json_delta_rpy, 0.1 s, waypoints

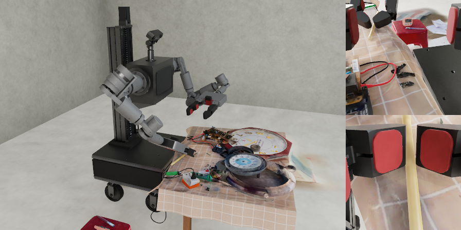R 402 -223 15, 20 81 -55, 97 -24 0, 2. L 367 72 150, -22 -95 -21, -97 23 -5, 106. Base. Camera 955 -1812 861, -35 87 -34, 93 37 0

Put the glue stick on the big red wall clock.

{"right": {"position": {"x": -0.3, "y": -3.2, "z": 2.4}, "rotation": {"roll": 0.1, "pitch": 0.2, "yaw": 0.1}, "grip": 0.00}, "left": {"position": {"x": 0.0, "y": 0.2, "z": -0.2}, "rotation": {"roll": 0.0, "pitch": 0.0, "yaw": 0.1}}, "base": {"forward": 0.0, "left": 0.0, "turn_left": 0.1}}
